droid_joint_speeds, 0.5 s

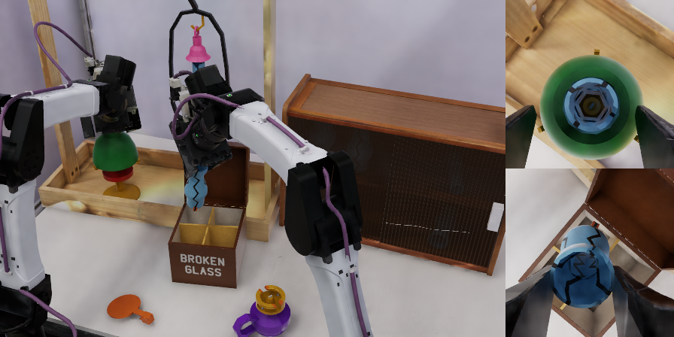R joints 50 117 120 -47 1 0, 344 105 242, 46 55 -70, 77 -64 0, 43. L joints -1 101 84 -23 -33 -24, 475 381 207, 64 54 -55, 64 -77 -1, 74. Camera -545 -301 884, 79 26 -55, 31 -95 0

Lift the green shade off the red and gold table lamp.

[0.00, 0.09, 0.02, -0.01, 0.00, -0.02, 0.75, 0.00, 0.01, 0.02, -0.02, 0.00, 0.00, 0.14]
